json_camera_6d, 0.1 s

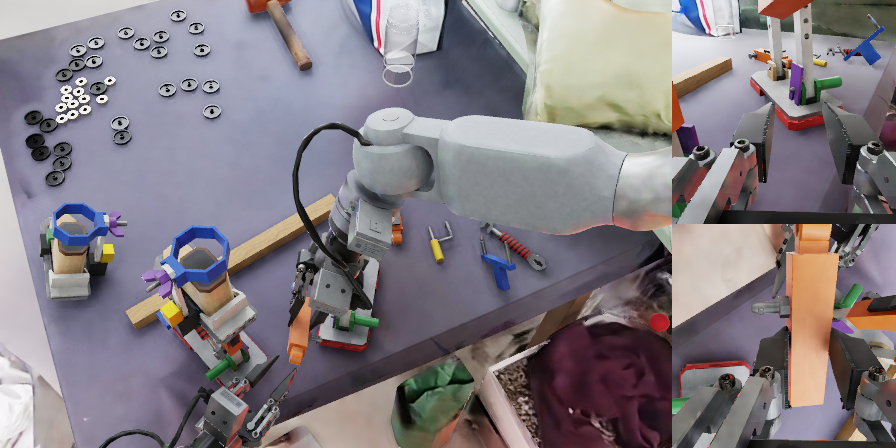R -48 137 959, -40 73 55, -92 -35 -20, 25. L -77 207 1007, 60 -62 52, 80 50 -33, 34. Camera 1030, 0 -55 -84
{"right": {"position": [-0.048, 0.137, 0.959], "rotation": [-0.044, 0.586, -0.809, -0.917, -0.346, -0.200], "gripper": 0.025}, "left": {"position": [-0.077, 0.207, 1.007], "rotation": [0.056, -0.608, -0.792, 0.801, 0.501, -0.328], "gripper": 0.034}}

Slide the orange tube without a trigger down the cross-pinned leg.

{"right": {"position": [-0.048, 0.146, 0.942], "rotation": [-0.070, 0.523, -0.850, -0.890, -0.418, -0.184], "gripper": 0.008}, "left": {"position": [-0.077, 0.207, 1.007], "rotation": [0.055, -0.609, -0.791, 0.801, 0.500, -0.329], "gripper": 0.034}}
